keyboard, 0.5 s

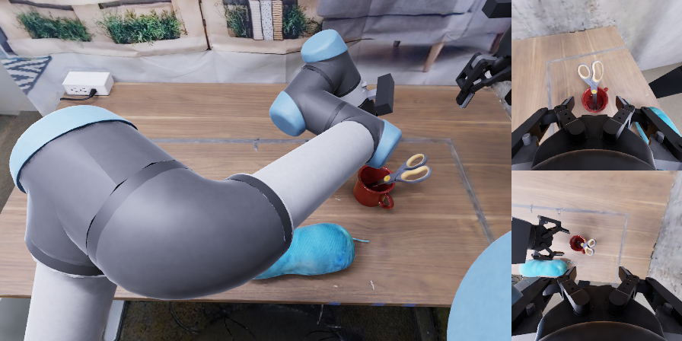R 419 431 466, 0 100 0, 100 0 8, 85. L 281 608 499, 56 81 -17, -27 -1 -96, 85. Camera 795, 0 81 58, 100 0 0

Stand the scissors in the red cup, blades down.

-
